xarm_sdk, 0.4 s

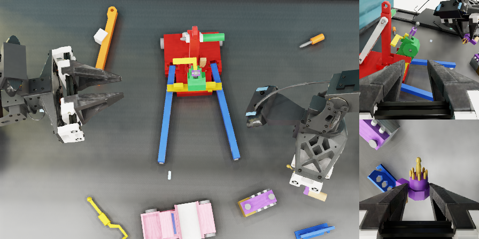R -34 -221 67, -38 -4 -92, 86 -39 -34, 26. L 80 110 157, 21 -98 -5, -96 -22 15, 27. Camera -149 -10 780, 27 2 -96, 3 -100 -1
right.set_servo_cartesian([-33.6, -221.4, 66.8, -159.8, 10.5, 69.5])
right.set_gripper_position(385)
left.set_servo_cartesian([80.0, 109.7, 157.4, 107.0, -81.1, -4.4])
left.set_gripper_position(403)

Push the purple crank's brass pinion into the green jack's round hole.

right.set_servo_cartesian([-32.6, -165.7, 103.2, -164.7, 4.8, 69.4])
right.set_gripper_position(0)
left.set_servo_cartesian([48.7, 77.9, 185.7, 76.7, -72.0, 25.5])
left.set_gripper_position(422)
